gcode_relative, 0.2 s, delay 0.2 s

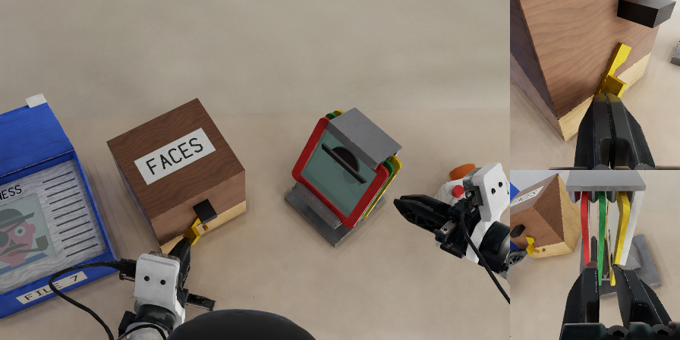R 339 -177 124, 52 79 -32, 67 -61 -42, 12. L 287 108 52, 95 -16 -26, -17 -99 0, 0. Camera -3 -3 859, 45 3 -89, 7 -100 1

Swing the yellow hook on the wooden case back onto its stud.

T1 G91 G1 X-0.2 Y0.4 Z-0.3 A0.0 B0.0 C0.0 S11.4
T2 G91 G1 X3.4 Y-5.1 Z-3.2
